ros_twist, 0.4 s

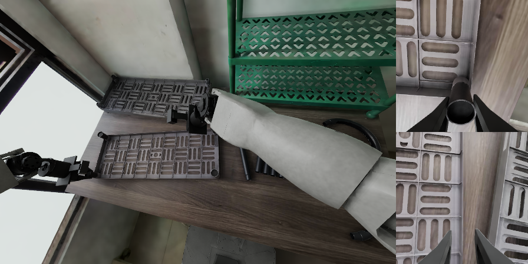R 577 198 78, 4 56 -83, 97 18 17, 25. L 323 586 52, 3 -17 -99, -96 -26 1, 26. Camera 333 -2 623, 37 27 -89, 21 -96 -20

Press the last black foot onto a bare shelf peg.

right_twist: {linear: {x: 0.000, y: 0.000, z: 0.000}, angular: {x: 0.00, y: 0.00, z: 0.00}}
right_gripper: {position: 0.026}
left_twist: {linear: {x: 0.006, y: 0.002, z: 0.030}, angular: {x: 0.00, y: 0.00, z: 0.00}}
left_gripper: {position: 0.000}
